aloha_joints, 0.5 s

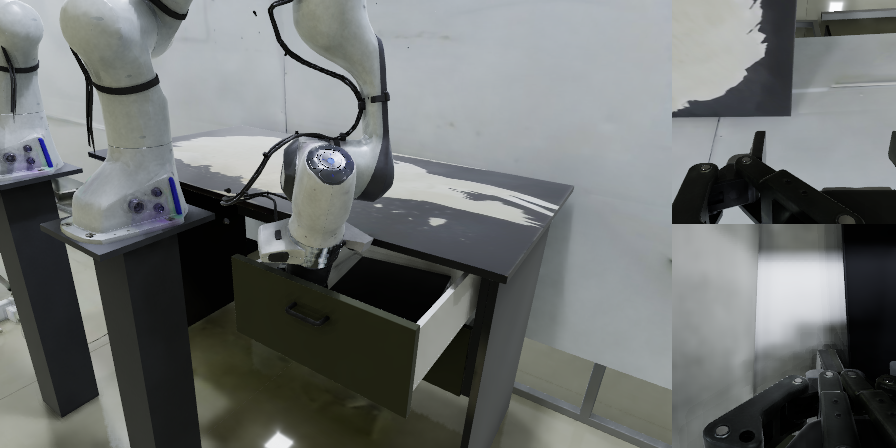R joints -57 42 -16 -140 65 149 42, 81 -559 187, 19 33 -93, 6 -94 -32, 0. L joints 2 -63 8 -161 5 127 5, 349 309 717, 49 0 -87, 0 100 1, 88. Camera -475 -1017 665, 76 52 -39, 57 -82 3
[0.037, -1.107, 0.143, -2.815, 0.089, 2.225, 0.088, 1.00, -0.986, 0.739, -0.285, -2.435, 1.130, 2.608, 0.739, 0.00]

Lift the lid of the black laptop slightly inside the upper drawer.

[0.037, -1.107, 0.143, -2.815, 0.089, 2.225, 0.088, 1.00, -1.008, 0.655, -0.225, -2.507, 1.272, 2.637, 0.616, 0.00]
